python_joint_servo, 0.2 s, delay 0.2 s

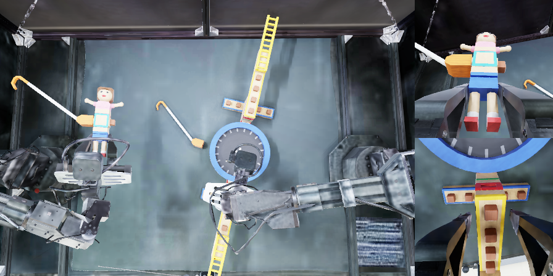R joints 9 11 6 0 72 114, -73 -66 110, 0 -1 -100, -24 -97 1, 44. L joints -26 -11 36 50 104 -114, 70 245 224, 89 10 -45, -1 -97 -22, 30. Camera 0 -7 853, 11 1 -99, 0 -100 -1
right.servo_j([0.164, 0.195, 0.106, -0.001, 1.249, 1.991])
right.gripper.move(0.044)
left.servo_j([-0.459, -0.192, 0.620, 0.878, 1.823, -1.986])
left.gripper.move(0.030)

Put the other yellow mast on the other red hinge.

right.servo_j([0.163, 0.184, 0.081, -0.005, 1.287, 1.991])
right.gripper.move(0.045)
left.servo_j([-0.457, -0.176, 0.623, 0.883, 1.822, -1.986])
left.gripper.move(0.000)
